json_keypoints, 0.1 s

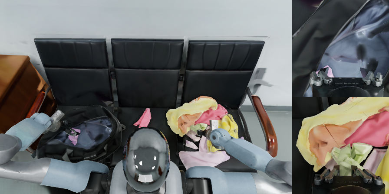R 386 -351 116, 48 10 -87, 6 -99 -8, 26. L 350 487 166, 28 -24 -93, -67 -74 -1, 81. Camera -110 -7 1231, 57 3 -82, 4 -100 -1
{"right": {"points": [328.0, -362.5, 220.9, 384.4, -327.7, 118.2, 387.2, -373.4, 114.6]}, "left": {"points": [316.4, 516.3, 277.4, 316.0, 449.7, 165.5, 383.4, 524.8, 166.1]}}

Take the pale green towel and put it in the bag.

{"right": {"points": [328.3, -354.3, 243.0, 384.9, -328.1, 140.0, 386.7, -347.9, 137.8]}, "left": {"points": [317.6, 496.2, 299.0, 308.1, 419.2, 189.5, 396.9, 500.4, 190.8]}}
